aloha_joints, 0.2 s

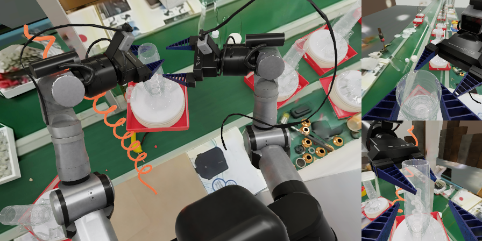R joints -58 -28 -25 -91 -78 87 -125, 539 -121 523, 51 85 -11, 86 -52 1, 93. L joints -94 25 -8 -46 86 76 132, 557 -94 550, 24 -91 -34, -97 -25 0, 56. Camera 147 27 1134, 32 -16 -94, -44 -90 0
[-1.644, 0.442, -0.146, -0.806, 1.496, 1.330, 2.310, 0.54, -1.009, -0.485, -0.444, -1.581, -1.367, 1.520, -2.178, 0.90]

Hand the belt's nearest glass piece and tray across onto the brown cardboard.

[-1.530, 0.475, -0.138, -0.985, 1.500, 1.333, 2.248, 0.15, -0.958, -0.515, -0.517, -1.581, -1.345, 1.477, -2.193, 0.90]
